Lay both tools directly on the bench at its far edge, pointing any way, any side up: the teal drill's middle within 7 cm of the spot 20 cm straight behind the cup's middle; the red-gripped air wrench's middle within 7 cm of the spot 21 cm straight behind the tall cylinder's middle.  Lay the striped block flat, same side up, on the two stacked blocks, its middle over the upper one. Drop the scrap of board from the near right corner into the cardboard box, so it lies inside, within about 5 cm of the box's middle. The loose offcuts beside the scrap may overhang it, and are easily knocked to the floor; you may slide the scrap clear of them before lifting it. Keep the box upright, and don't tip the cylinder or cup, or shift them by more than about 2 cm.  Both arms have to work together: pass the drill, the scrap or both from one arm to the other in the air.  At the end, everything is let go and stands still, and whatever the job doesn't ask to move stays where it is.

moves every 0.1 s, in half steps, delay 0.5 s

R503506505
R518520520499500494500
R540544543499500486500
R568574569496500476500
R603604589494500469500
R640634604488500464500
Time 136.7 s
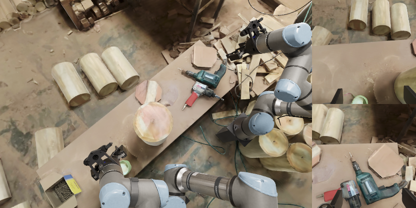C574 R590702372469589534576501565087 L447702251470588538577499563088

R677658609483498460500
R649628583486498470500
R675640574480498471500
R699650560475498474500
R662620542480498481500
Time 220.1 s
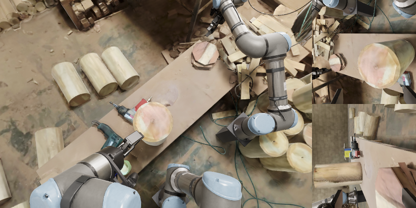C574 R582774447434525429517597518087 L481659260541582540441557443088

R548498356546454466500
R561506353550454464500
R572514355555456462500
R583522361557458462500
R592528366562462463500
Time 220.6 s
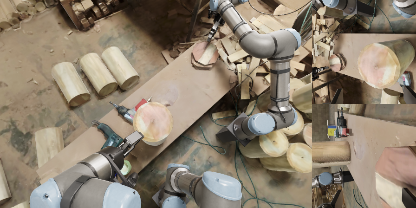C574 R584771431454542422522591536087 L481659260541582540441557443088

R600534375563466464500
R605538384565470465500
R607542394566474466500
R609544405567478469500
R608544415566482474500
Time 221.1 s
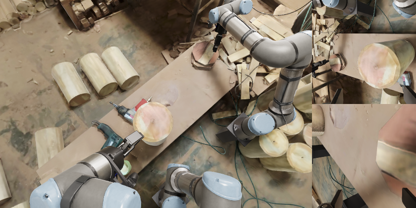C574 R593772409482568429526573563087 L481659260541582540441557443088

R605542426563486477500
R600540438558488480500
R593538447552492483500
R582534456547494487500
R570530465542496490500
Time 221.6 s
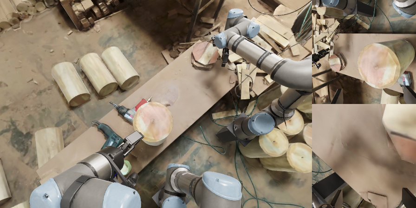C574 R609778392506589454524543587087 L481659260541582540441557443088

R556524473533498491500
R539518480525498495500
R524510489515498497500
R514506493508500499500
R508502496
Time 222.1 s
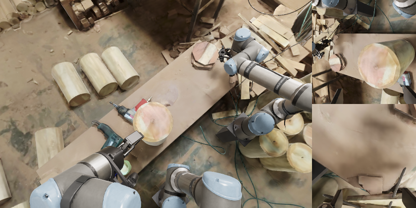C574 R623784382518597483522513597087 L481659260541582540441557443088

R504502498
hold
hold
hold
hold
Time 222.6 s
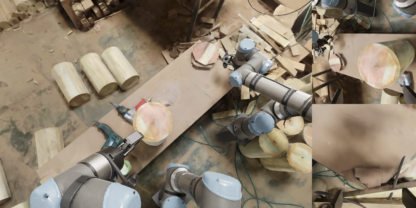C574 R629786380520598495521501598087 L481659260541582540441557443088

R503512500
R507522498
R508532496500500500493
R511540496500500500493
R511544496500502500489
R511546496500502500489
R508536496500502500495
R508534496500502500493
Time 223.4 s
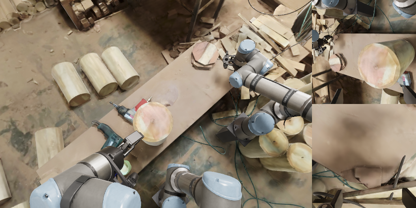C574 R629787379520598495521500598087 L481659260541582540441557443088

R508532496
R508530496
R507530498
R507528498
R505526497
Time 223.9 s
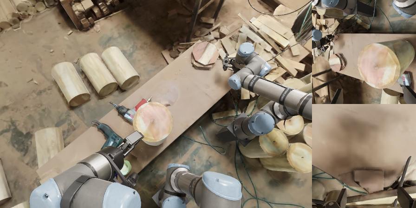C574 R631793379520598495522500598076 L481659260541582540441557443088

R504524498
R504522498
R504522498
R504520498
R504518498
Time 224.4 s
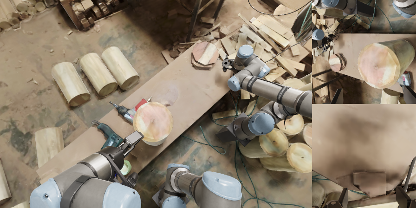C574 R632798378520598495523500597073 L481659260541582540441557443088

R504516498
R503514500
R503512500
R503512500
R503510500
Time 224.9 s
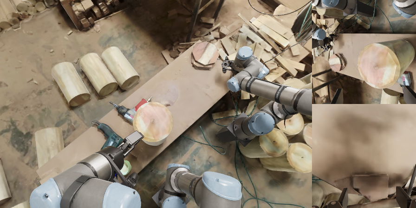C574 R633801378520598495523500597073 L481659260541582540441557443088

R503510500
R501510498
R501508498
R501508498
R501508498
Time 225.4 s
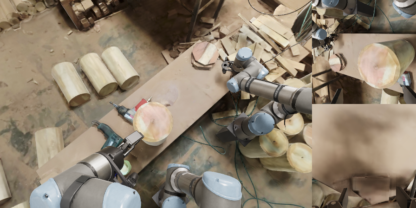C574 R633803378520598495523500597073 L481659260541582540441557443088

R503508500
R503510500
R503510500
R503510500
R501508498
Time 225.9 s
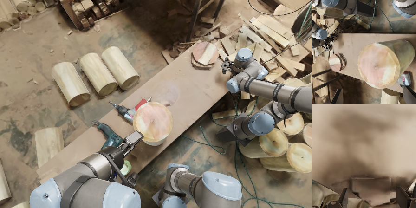C574 R633804378520598495523500597073 L481659260541582540441557443088

R500506500
hold
R500502500498500499460
R500502500498500499460
R500500500498500499460
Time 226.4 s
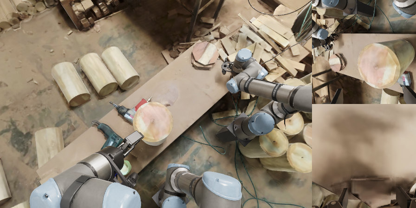C574 R634805378520598495523500597073 L481659260541582540441557443088

hold
R499500502500500500470
R499500502500500500470
R499500502500500500470
hold
